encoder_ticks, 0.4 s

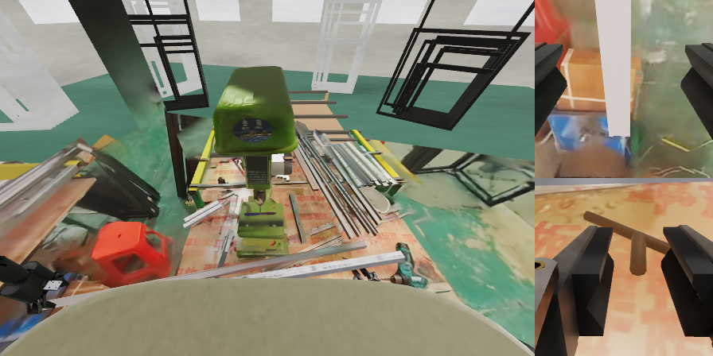R joints -125 60 83 -76 7 -32 16, 400 -412 19, 92 19 -35, 20 -98 1, 25. L joints -46 -11 87 -79 107 -47 -93, 282 809 75, -3 21 -98, -99 -13 0, 58. Torso joints 236. Base. Camera 116 1 869, 72 0 -70, 0 -100 0
629,2732,2994,1186,2132,1685,2231,25,1519,1922,3042,1152,3266,1508,994,58,236,0,0,2048

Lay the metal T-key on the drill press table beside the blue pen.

646,2738,2988,1207,2126,1677,2236,25,1519,1922,3042,1152,3266,1508,994,60,236,0,0,2048
